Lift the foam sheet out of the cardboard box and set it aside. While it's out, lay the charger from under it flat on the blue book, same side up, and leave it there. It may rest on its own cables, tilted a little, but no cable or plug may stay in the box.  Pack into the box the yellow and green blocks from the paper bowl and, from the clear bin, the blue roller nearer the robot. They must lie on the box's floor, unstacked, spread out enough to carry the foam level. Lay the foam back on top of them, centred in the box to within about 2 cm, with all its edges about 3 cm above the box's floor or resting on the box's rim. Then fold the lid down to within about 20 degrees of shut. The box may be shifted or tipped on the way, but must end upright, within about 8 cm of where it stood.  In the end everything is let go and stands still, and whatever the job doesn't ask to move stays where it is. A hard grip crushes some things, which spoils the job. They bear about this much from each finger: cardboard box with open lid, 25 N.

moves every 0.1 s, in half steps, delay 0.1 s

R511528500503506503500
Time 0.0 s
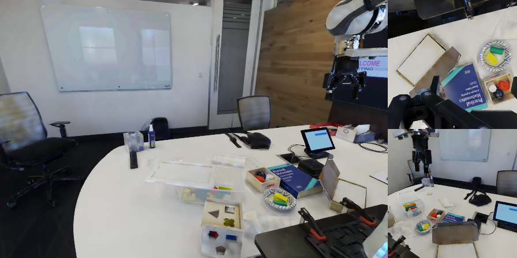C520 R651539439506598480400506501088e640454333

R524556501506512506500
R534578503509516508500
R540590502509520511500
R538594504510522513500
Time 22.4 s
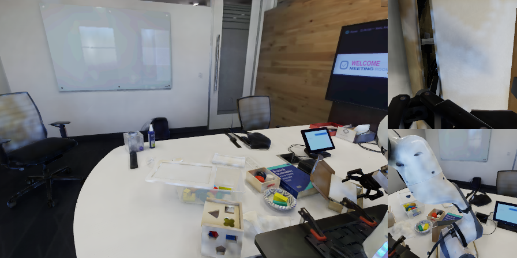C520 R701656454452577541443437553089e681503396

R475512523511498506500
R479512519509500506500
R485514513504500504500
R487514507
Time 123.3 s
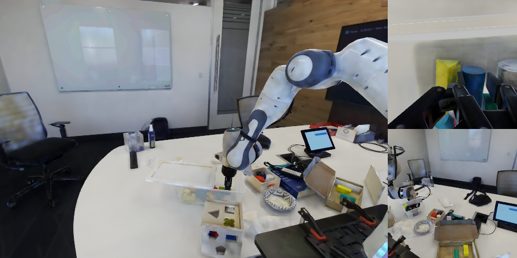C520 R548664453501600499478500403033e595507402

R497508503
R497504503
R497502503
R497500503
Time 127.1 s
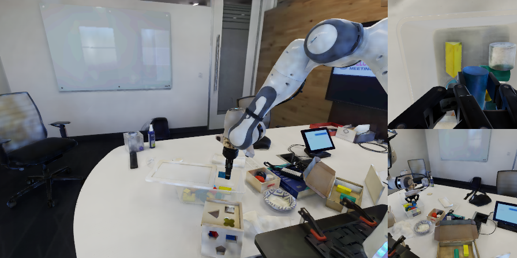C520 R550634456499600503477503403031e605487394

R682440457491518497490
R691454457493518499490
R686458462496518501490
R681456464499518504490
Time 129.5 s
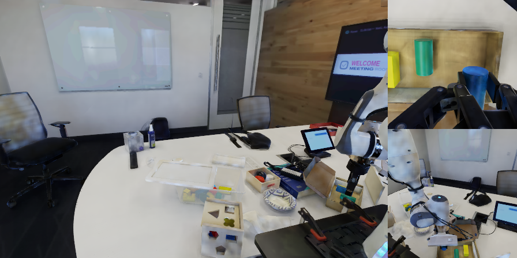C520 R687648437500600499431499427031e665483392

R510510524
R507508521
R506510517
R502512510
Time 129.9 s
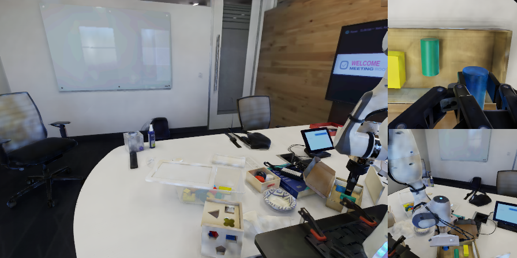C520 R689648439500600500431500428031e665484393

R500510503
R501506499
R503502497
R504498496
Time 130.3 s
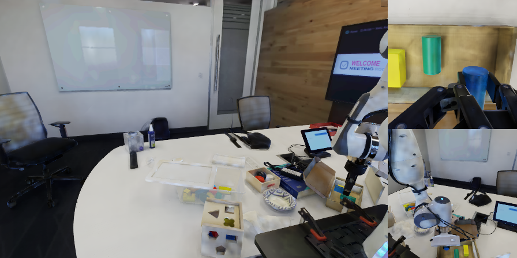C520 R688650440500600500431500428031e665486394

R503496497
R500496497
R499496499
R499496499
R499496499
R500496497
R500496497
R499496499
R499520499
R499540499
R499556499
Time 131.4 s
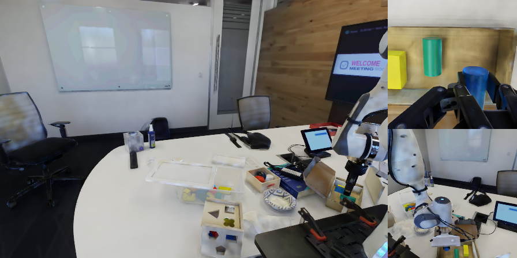C520 R689650439500600499431500428031e665487395

R500564500
R503562506
R504552510
R506544511
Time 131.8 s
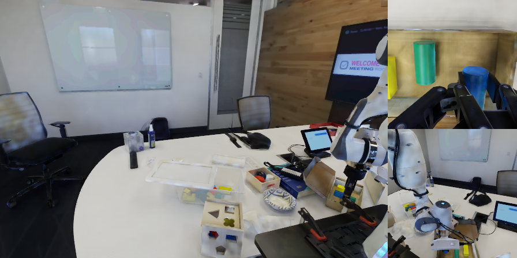C520 R688657438499600497431498428031e667491398

R506538511
R506534511
R504534510
R504534510
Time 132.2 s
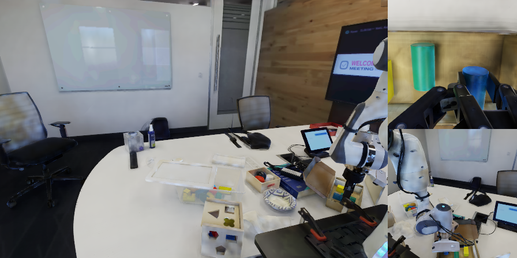C520 R688660438500600497431498428031e667494400

R503534508
R503528508
R503522508
R504518510506500500514
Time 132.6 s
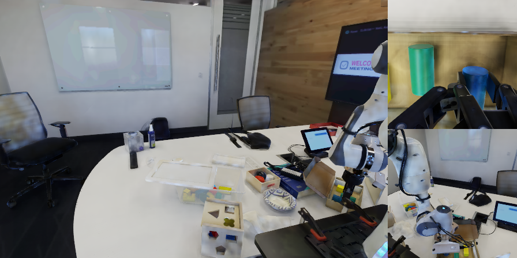C520 R688663438500600497431498428031e668497401

R504514510506500500513
R501512507504500499513
R500510506503500500506
R499506501
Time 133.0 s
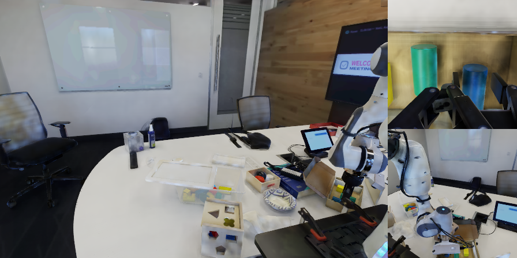C520 R689664439501600499431500428044e668498401

hold
hold
R497496503
R497496503
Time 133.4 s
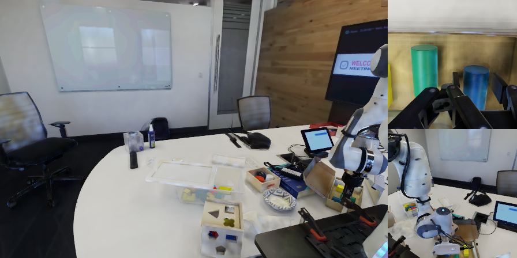C520 R689665439501600499431500427044e669499401

R497496500
R497498500
hold
hold
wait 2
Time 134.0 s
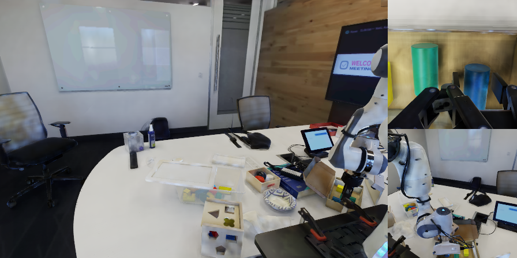C520 R689665440500600500431500427044e669499401

hold
hold
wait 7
R500454497
R500410497
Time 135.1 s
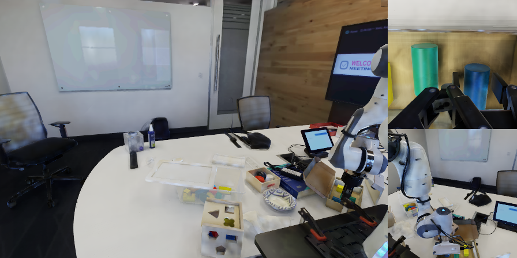C520 R689665440500600500431500428044e669498401

R507374499500502500500
R514350494499504501500
R531360494499526501500
R547380493499546501500
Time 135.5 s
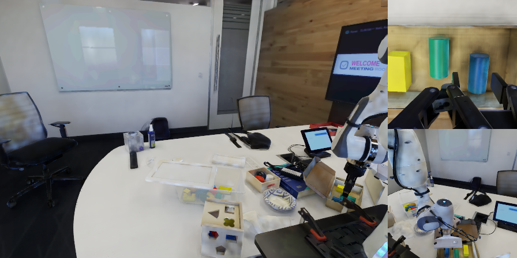C520 R691650443501600501430501429044e667488395

R561404495499562501500
R571422499497570503500
R576434508497572503500
R582440519497572503500
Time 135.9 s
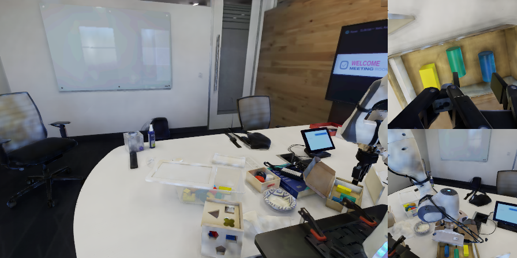C520 R701635443501600500412501453044e664478387

R587450526499574501500
R587458532500574503500
R588468536500574503500
R589476537500574503500
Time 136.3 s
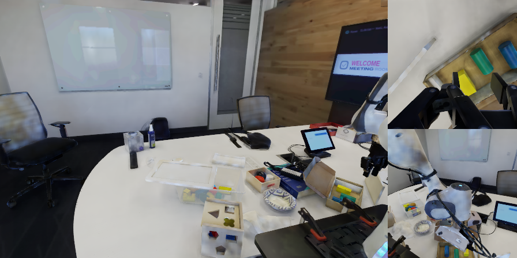C520 R717626445501600500400501493044e665477385

R595490540499572501500
R601504543499572501500
R604516546499572501500
R607522549499572501500
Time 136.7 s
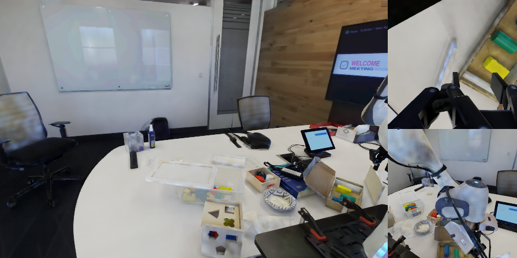C520 R731622448500600500405500531044e667479387

R577522542499552501500
R544522535499530501500
R517520528499514501500
R503516523499506501500
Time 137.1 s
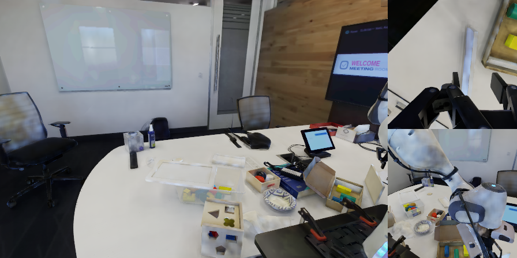C520 R741623451501600500413501550044e670485390

R502510518
R500508514
R503506508
R503504503
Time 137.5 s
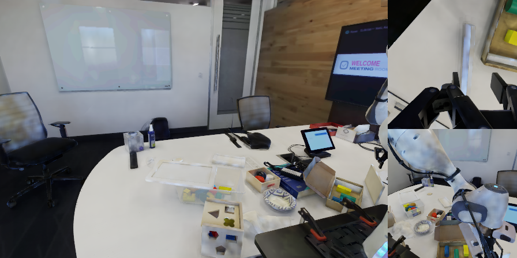C520 R741624453500600500414500551044e670487392

hold
R501498496
R500498497
R497498497
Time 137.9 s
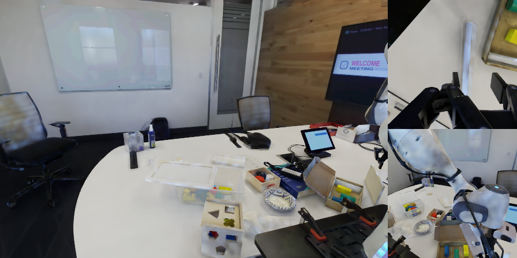C520 R741625454500600499414501552044e670487393

R497498497
R497498497
R497498497
R497498497
R497498497
R506516520501498501485
R516536541501498501485
R520544551501498501489
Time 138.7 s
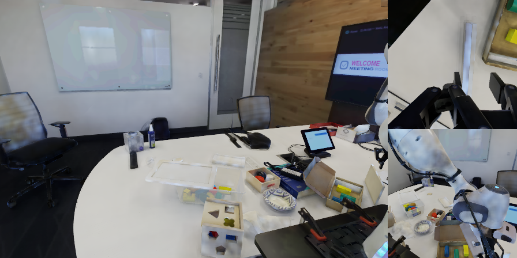C520 R741625454500600499414501552035e670488394

R527560561
R530568563
R532566559
R529552548
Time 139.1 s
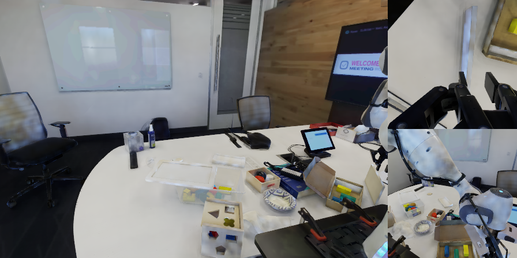C520 R744632461500600499413501550029e672496398

R523548537
R517544525
R513540521
R511532517
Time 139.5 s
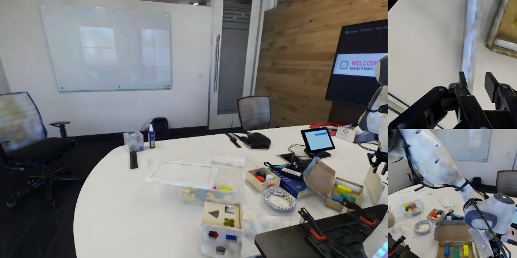C520 R745638464500600498413501549029e674503401

R510528515
R509526514
R507526513504504501500
R507528513504504501500
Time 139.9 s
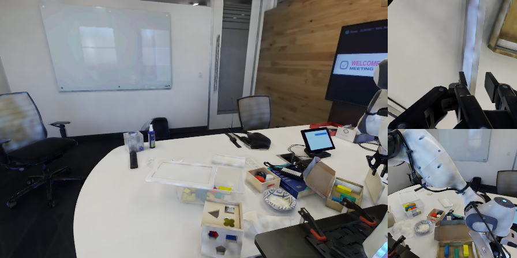C520 R746641464500600498413501549029e675505402

R509528514504504501500
R509526514504504499500
R509520514504504499500
R510514515504504499500
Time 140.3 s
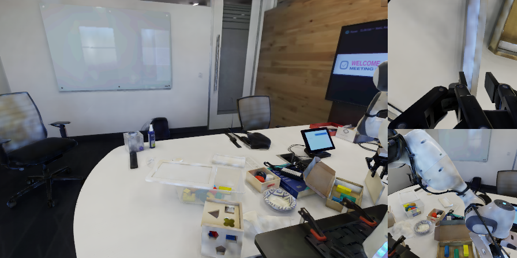C520 R745644464499600498413500549029e675507402

R510510515504504499500
R510510515506504500500
R510510513506504500500
R510510510504504499500
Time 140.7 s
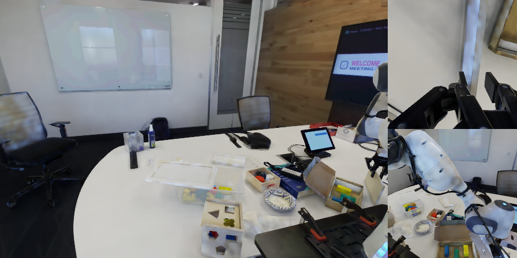C520 R746644465499600498413500549029e676508402

R510508507
R506504506
R501502504
hold
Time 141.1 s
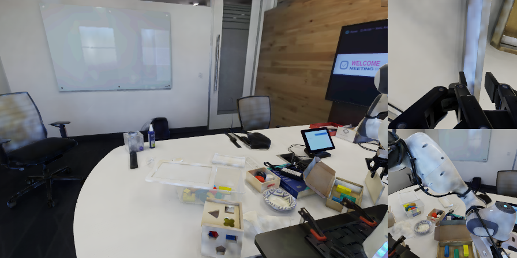C520 R747645466499600500414499551029e677509402

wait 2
R500498497
R500498497
R500498497
R500498497
R500498497
R500498497
R500498497500500500472
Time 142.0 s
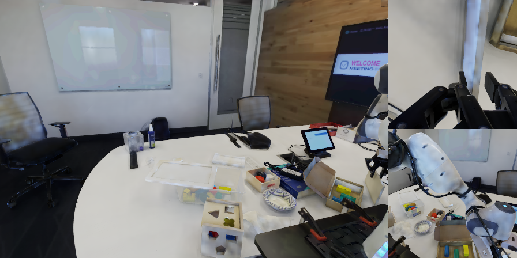C520 R747645466500600500414499551029e677509402

R500498497500500500472
R500498497500500500476
R500498497500500500486
R499498496500500500493
